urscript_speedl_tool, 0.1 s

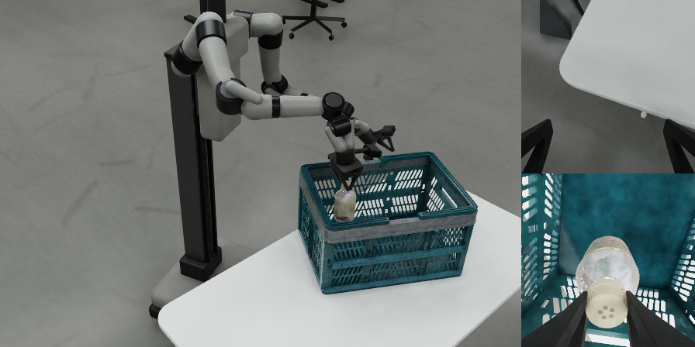R 254 1002 1407, 12 99 4, 36 0 -93, 29. L 479 1191 1854, 70 67 -22, -46 19 -87, 89. Base. Camera 1250, 0 56 83, 100 0 0

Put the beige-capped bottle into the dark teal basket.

speedl(in_tool([-0.049, -0.030, 0.144, 0.14, -0.12, 0.08]), a=5) # right
rq_move(255) # right
speedl(in_tool([0.000, 0.000, 0.000, 0.00, 0.00, 0.00]), a=5) # left
rq_move(2) # left
set_base([0.000, 0.000, 0.00])
